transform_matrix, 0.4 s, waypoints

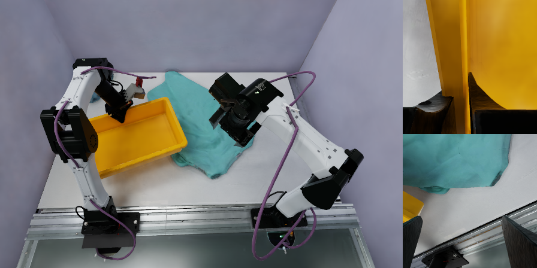R 233 -108 242, 34 -3 -94, -64 -74 -21, 83. L 375 287 130, -6 -35 -93, -92 -35 20, 5. Camera -121 -5 853, 50 -3 -86, -3 -100 1
right matrix: 0.690 -0.636 0.344 0.233 -0.669 -0.742 -0.030 -0.108 0.275 -0.209 -0.938 0.242; gripper: 0.083
left matrix: 0.396 -0.916 -0.065 0.375 -0.867 -0.350 -0.354 0.287 0.302 0.196 -0.933 0.130; gripper: 0.005

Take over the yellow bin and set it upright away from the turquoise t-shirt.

right matrix: 0.723 -0.621 0.303 0.223 -0.643 -0.765 -0.036 -0.114 0.254 -0.168 -0.952 0.233
left matrix: 0.092 -0.972 -0.214 0.303 -0.940 -0.014 -0.340 0.370 0.328 0.233 -0.916 0.093; gripper: 0.000
